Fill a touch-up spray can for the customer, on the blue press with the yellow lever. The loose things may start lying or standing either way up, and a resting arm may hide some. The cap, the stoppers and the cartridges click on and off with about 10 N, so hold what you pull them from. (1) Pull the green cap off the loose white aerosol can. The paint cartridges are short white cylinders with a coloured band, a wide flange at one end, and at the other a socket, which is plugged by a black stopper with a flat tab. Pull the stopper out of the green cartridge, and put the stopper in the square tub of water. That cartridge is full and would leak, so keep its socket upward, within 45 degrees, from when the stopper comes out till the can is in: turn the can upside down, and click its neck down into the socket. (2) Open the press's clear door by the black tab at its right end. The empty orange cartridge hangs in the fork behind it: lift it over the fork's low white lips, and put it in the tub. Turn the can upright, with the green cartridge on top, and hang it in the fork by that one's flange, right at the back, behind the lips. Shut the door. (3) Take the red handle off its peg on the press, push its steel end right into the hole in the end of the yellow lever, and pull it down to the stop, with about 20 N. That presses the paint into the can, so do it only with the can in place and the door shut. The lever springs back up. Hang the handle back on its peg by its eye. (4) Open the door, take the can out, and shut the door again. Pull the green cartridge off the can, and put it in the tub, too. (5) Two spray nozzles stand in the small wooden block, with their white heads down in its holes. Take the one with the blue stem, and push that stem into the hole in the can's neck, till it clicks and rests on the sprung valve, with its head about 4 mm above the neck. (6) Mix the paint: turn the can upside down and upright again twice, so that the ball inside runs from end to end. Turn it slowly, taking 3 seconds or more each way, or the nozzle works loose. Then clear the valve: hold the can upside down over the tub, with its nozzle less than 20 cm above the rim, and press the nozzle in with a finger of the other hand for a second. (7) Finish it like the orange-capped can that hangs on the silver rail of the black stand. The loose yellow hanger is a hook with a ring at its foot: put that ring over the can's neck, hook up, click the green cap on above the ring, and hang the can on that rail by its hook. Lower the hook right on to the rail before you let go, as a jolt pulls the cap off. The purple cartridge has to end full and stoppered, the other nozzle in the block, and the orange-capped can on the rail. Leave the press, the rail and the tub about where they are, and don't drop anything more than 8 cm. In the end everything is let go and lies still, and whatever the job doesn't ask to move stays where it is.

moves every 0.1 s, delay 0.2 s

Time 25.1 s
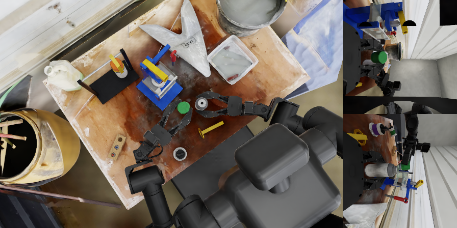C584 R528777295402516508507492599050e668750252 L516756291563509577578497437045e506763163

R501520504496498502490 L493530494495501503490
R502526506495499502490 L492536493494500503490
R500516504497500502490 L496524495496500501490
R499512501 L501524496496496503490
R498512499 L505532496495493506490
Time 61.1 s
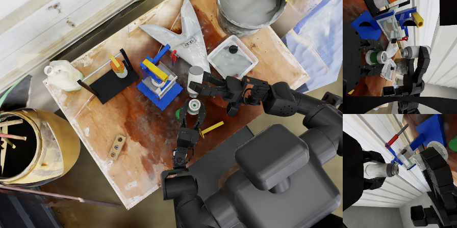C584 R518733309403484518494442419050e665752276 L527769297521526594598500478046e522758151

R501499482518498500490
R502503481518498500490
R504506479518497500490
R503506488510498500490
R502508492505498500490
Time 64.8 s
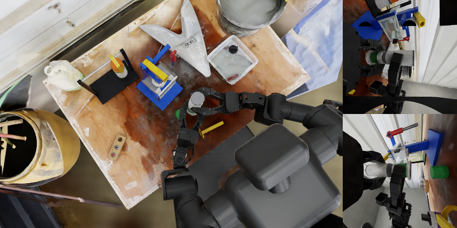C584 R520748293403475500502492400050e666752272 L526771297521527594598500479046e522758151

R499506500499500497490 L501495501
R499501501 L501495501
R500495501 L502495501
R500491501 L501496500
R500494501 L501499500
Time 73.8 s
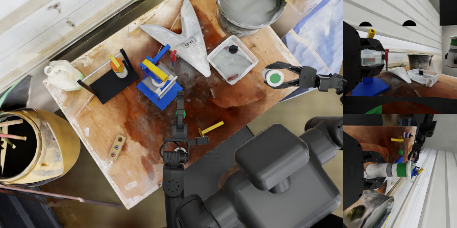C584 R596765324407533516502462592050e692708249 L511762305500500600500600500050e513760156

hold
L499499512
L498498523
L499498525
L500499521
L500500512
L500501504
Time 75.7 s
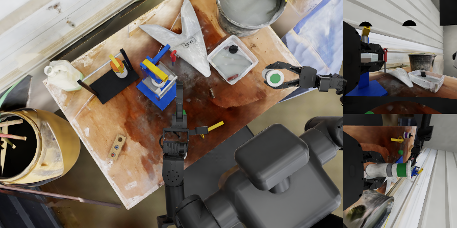C584 R596765324407533516502462592050e692708249 L511762314500500600500600500026e512765164

L511499481501506500490
L510499476500507500490
L508499473500507500504
L504499472500507500500
L501499472500507500490
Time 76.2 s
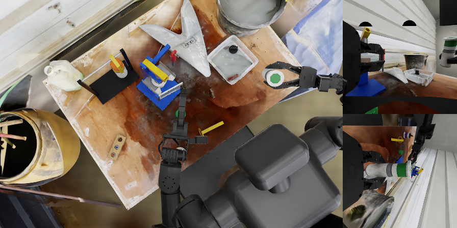C584 R596765324407533516502462592050e692708249 L515762306510500600500600500026e507760157

L497499472500507501490
L494499473500507501490
L491499474500507500490
L488499474501507500490
L484499476501507500490
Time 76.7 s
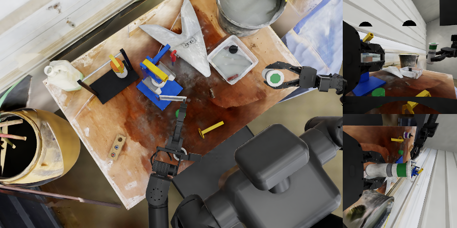C584 R596765324407533516502462592050e692708249 L515762292522501598500600500026e499749146

L482499478500507500490
L488499488500504501504
L487499491500503500490
L485499490501504500493
L484499491501504500493
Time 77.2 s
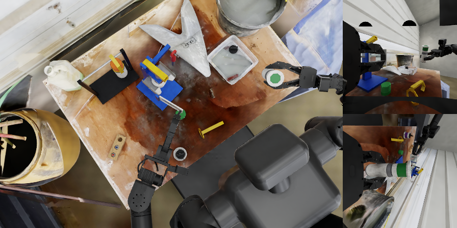C584 R596765324407533516502462592050e692708249 L508762281534501594500600499026e488737142

L489499495500502500493
L490499497500502500490
L489499497
L489499498500501500490
L490499498500501500490
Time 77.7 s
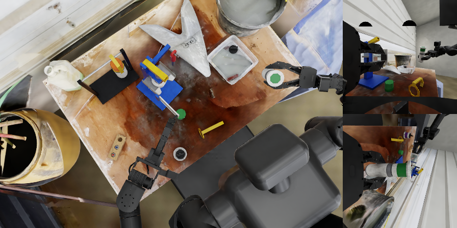C584 R596765324407533516502462592050e692708249 L504762277540500592500600500026e483733143

L490499498501501500490
L490499499
L490499499500501500490
L492499499500501500504e493495503
L494499501501500500490
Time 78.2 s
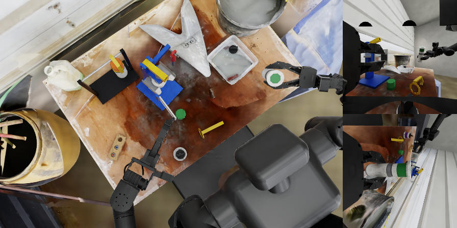C584 R596765324407533516502462592050e692708249 L501762276543500590500600500026e480731144

L496499501501499500493
L496499501500499500513
L496499501500499500512
L497499501500499500510
hold
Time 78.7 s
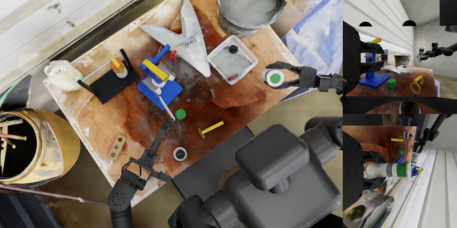C584 R596765324407533516502462592050e692708249 L499761275544500590500600500030e478730145

hold
hold
hold
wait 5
L500500500500500500512
L500500500500500500512
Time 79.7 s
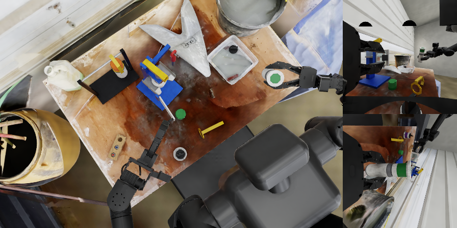C584 R596765324407533516502462592050e692708249 L499761275543500590500600500037e478730145

L500500500500500500509
hold
hold
hold
hold
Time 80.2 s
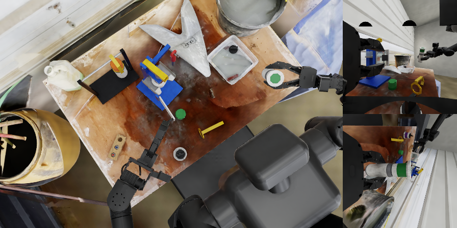C584 R596765324407533516502462592050e692708249 L499761275543500590500600500048e478730145

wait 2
L498500495
L495500490
L496501478503499501514
L497501468506497502514
L500501477503498501511
L513496486507496501500
L527492487514493501500
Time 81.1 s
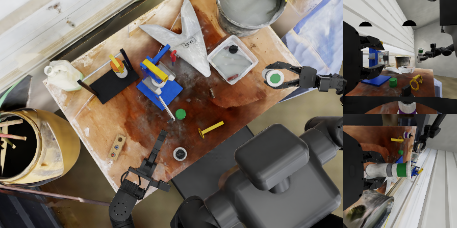C584 R596765324407533516502462592050e692708249 L497761266541496591499600505059e487730138

L522495491509495499500
L522492501509494497500
L528489506514491498500
L523492504509495497500
L519491510507495494500
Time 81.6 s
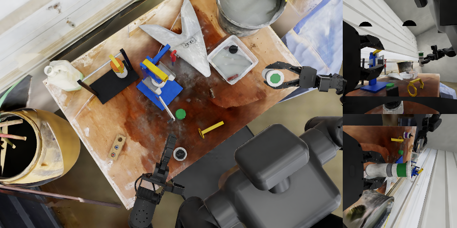C584 R596765324407533516502462592050e692708249 L507758263530479593496597523062e506736133

L522489518510491493500
L521491514509494494500
L517490518508495492500
L517490525509493489500
L515493519506495491500
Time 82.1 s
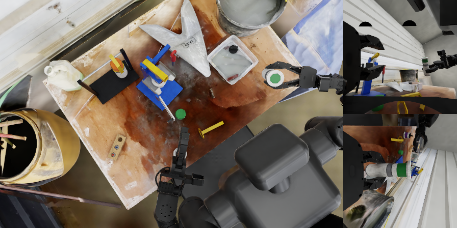C584 R596765324407533516502462592050e692708249 L517754269516462591501592538062e525744136

L511494521505496490500
L510493529507494487500e512518522
L509495521505496491500e499512513
L509496520504498489500
L506496526505496485500
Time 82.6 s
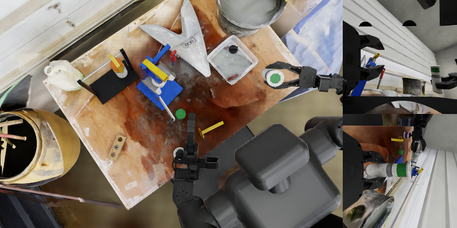C584 R596765324407533516502462592050e692708249 L522750281497451587513586549062e536753146

L505496530506495482500e510518528
L502498529505495482500e503517526
L504504528504497483500
L501500526505497482500
L497502523504496482500
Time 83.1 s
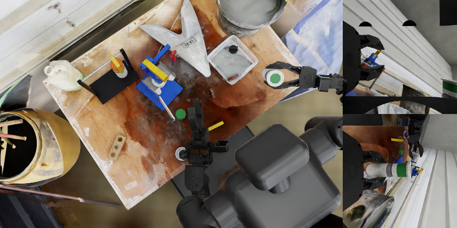C584 R596765324407533516502462592050e692708249 L523749294475447581532575558062e540760158

L496503521504495482500e500510523
L494505519504495482500e493511521
L498504519504498483500
L495505517504497483500
L492507515503495483500e488510522
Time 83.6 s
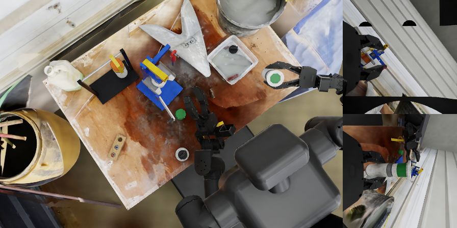C584 R596765324407533516502462592050e692708249 L520750304453453574547558567062e545765170

L492507514503495483500e485510521
L494505512504496484500
L491508510504496484500
L488510508504495483500e486507520
L487510506503494484500e484506519
